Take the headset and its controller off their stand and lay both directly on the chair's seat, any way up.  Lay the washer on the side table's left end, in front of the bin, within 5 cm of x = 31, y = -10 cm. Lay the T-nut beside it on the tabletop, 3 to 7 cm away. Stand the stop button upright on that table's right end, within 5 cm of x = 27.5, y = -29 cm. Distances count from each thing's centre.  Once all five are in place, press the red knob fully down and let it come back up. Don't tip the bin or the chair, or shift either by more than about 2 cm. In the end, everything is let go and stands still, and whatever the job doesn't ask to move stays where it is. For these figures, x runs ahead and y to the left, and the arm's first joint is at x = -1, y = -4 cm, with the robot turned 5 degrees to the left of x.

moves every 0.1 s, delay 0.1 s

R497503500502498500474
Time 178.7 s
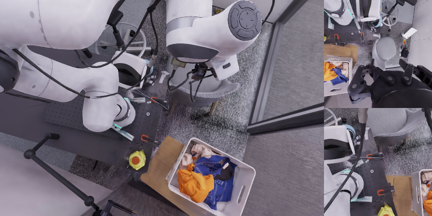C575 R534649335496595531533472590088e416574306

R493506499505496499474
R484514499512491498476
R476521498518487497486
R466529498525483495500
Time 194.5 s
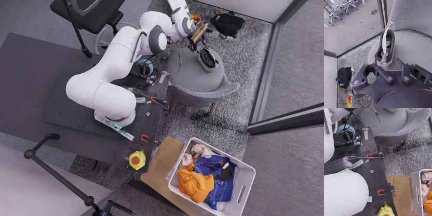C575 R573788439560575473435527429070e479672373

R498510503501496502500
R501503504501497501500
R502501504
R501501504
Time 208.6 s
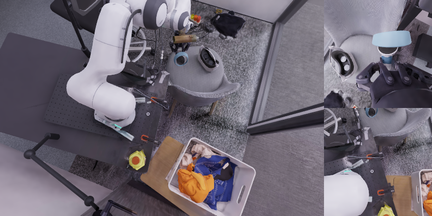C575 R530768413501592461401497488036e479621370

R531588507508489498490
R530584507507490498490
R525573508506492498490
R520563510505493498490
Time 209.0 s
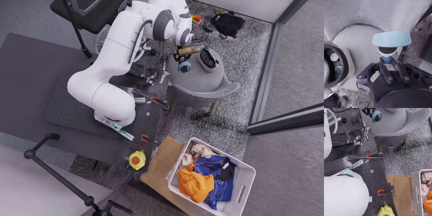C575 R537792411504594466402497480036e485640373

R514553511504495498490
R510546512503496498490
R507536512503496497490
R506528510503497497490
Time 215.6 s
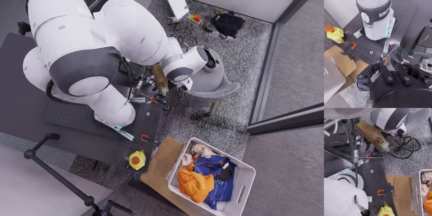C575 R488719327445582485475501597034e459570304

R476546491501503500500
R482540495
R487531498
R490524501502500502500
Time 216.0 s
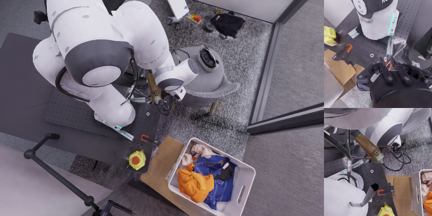C575 R483731323446583486479503598034e464572309

R492515503503499502500
R493509504503499502500
R495504505503500502500
R495501506504500501500
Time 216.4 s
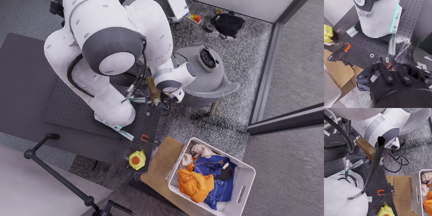C575 R482736322445582485479503598034e469574315

R495500506504500501500
R494500506504500501500
R494500506504500501500
R494500506504500501500
R494500506504500501500
R494500506504500501500
R494500506504500501500
R494500505503500501500
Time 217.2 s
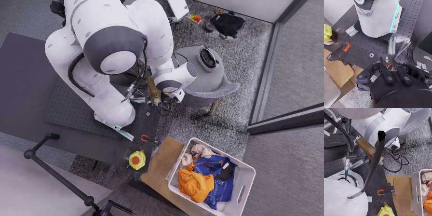C575 R482736322445582486479502598034e469574316

R495500503
R495500501
R496500500
R496500499
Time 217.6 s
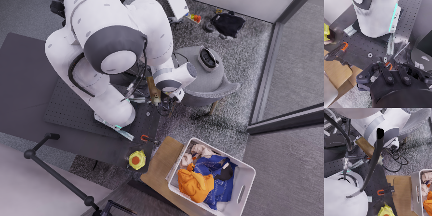C575 R482736323444582488479500598034e469574316

R496500499
R496500499
R496500499
R496500499
R496500499
R497500500
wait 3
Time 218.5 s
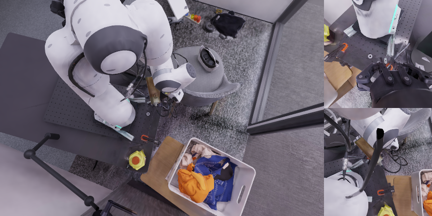C575 R481736323444582488479500598034e469574316

hold
R499502500500500500489
R498505499500499500489
R498505499500499500490
R497507498
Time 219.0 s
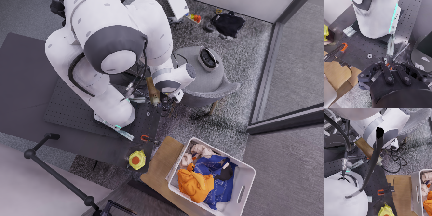C575 R481737323444582488479500598023e469574316

R497509498499498500500
R498509498
R498509497
R498509497
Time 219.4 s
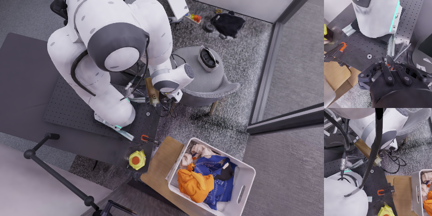C575 R480738323445582488478500597023e470574318

R499508498
R500508498
R500507498
R501507499
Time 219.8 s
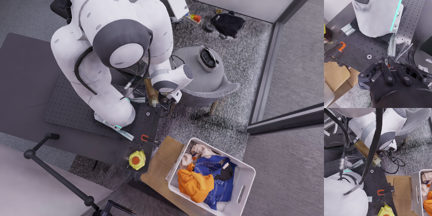C575 R479740323445582487477500597023e472575320

R502506499
R502506499
R503506500
R503506500
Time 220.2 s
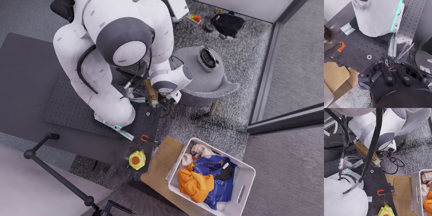C575 R479741322445582487477500597023e473576321

R503506500
R500500500
hold
hold
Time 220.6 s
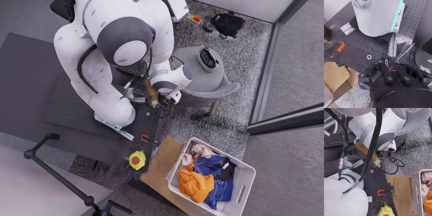C575 R479742323445582487477500597023e473576321

hold
R500500500500500500478
R500500500500500500478
R500500500500500500479
R500500499500500500490
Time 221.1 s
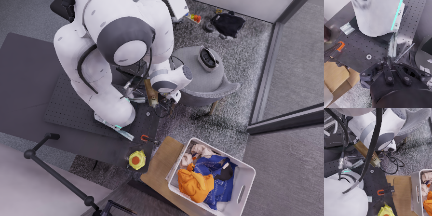C575 R479742323445582487477500597010e473576321

R500500499500500500491
R500500499500500500491
R500495499500500500491
R500490499
R501480500
R502471500
R502468500
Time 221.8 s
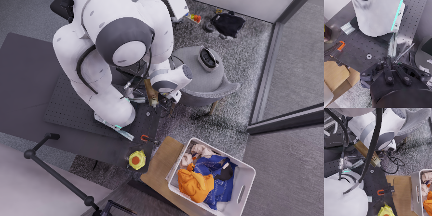C575 R479741323445582486476500597010e472575320

R501469500
R499476500
R498483498
R497488496
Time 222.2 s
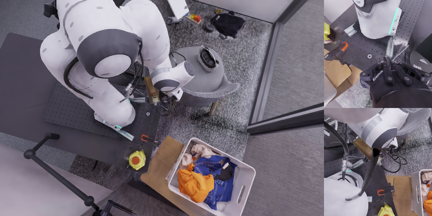C575 R480735324445583487476499597010e467573313

R498491495
R498492495
R499493495
R499493495
R499493495
R499493495
R499493495
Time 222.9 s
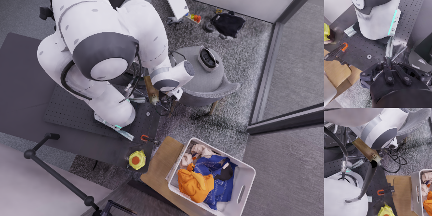C575 R480734324445583488476498597010e465572312

R499493496
R500494498
R500496500
hold
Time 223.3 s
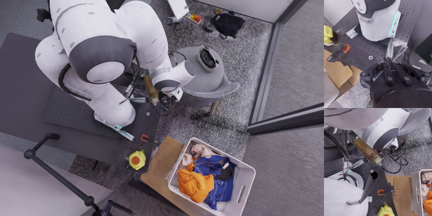C575 R480732323445582487476499597010e465572310

hold
hold
hold
R503498496499498500491
R507497493500495500491
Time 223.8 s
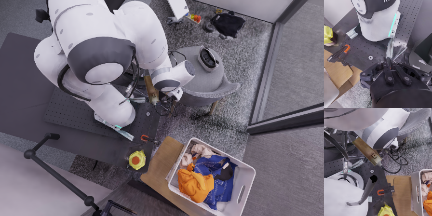C575 R480732323445582487476500597010e464571310

R518492484499488501491
R529488477500481501491
R543483467500473502491
R552480461500468502491
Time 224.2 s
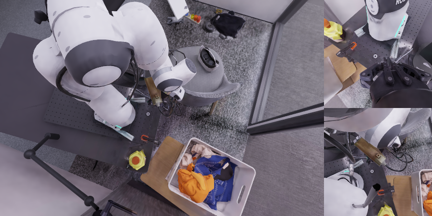C575 R483730317447582478464502593010e464571308

R556482451500464503491
R557484444500462504491
R552493434500462505491
R547500426500463505491
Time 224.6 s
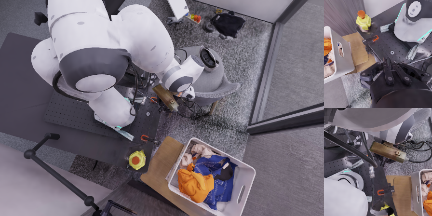C575 R499725303458581459434504575010e464571306

R537516425500467505491
R531532428501471505491
R517557441501479505491
R505576452501485505491
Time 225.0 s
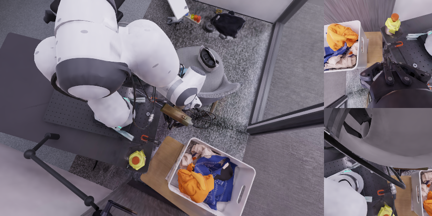C575 R510727281472580447415504552010e468573304

R497585464500490505491e602558550
R495587469499493505491e603571549
R498578478498495504491
R501570486499497503491
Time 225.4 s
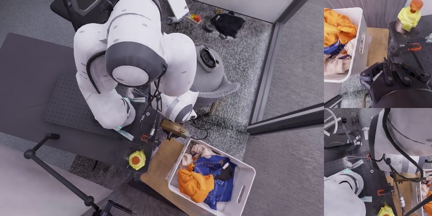C575 R509745270475580446411502545010e488582314

R504563493499497503491
R505559498500497502491
R505552500501497502491
R503547501
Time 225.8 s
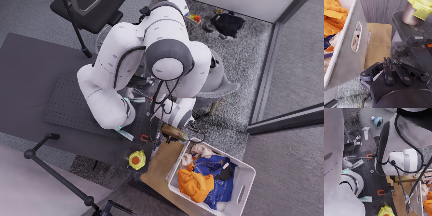C575 R509759267474579444410502543010e503597322

R501538501
R501532502
R500527503
R500525504
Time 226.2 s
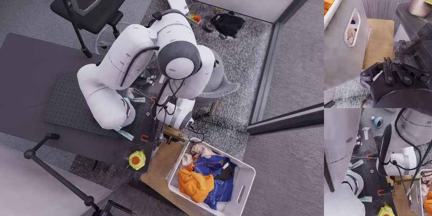C575 R509766267475578443409502542010e508605325

R499522504
R498519505
R498517505503500501523
R498516505503500501523
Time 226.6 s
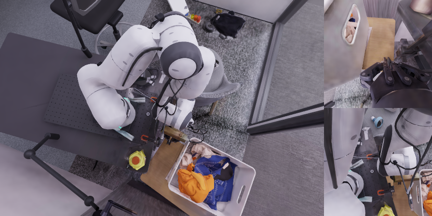C575 R510768266475578442409502542010e510607326

R498516505503500501523
R498516505503499501514
R497516505503499502500
R497516505503499502500
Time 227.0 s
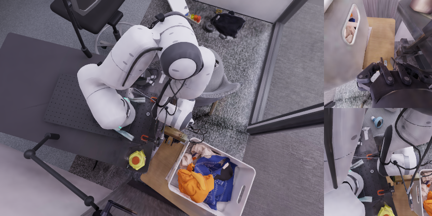C575 R510768266475578443410502543033e510607326

R497516505503499502500
R497516505503499502500
R498516505502499502500
R498514504
R499510502
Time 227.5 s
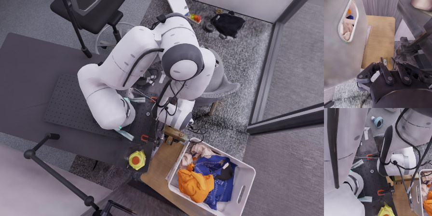C575 R509770267474578443409501542033e511608326

R500507501
R500505502
R500504502
R499504502
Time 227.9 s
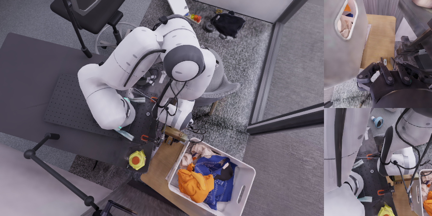C575 R509771267474578443409500542033e512610326

R499504502
R499504502
R499504502
R499504502
R499503501
R499502501
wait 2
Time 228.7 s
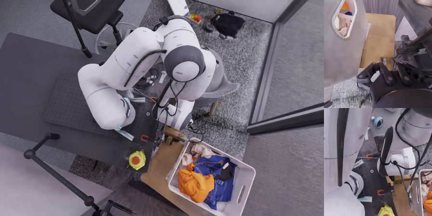C575 R509772268474578444409500542033e512610326

hold
R501493503
R502485505
R505463512501502500512
R506440519500503500512
R505416525500506501511
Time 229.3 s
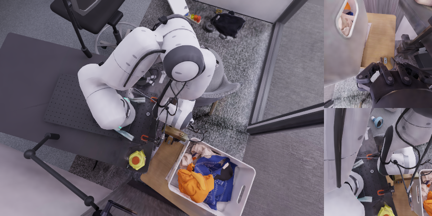C575 R511770269475579444409501542039e510607325

R501399529501508501500
R492393534503512501500
R484394537504515501500
R466411543505523501500
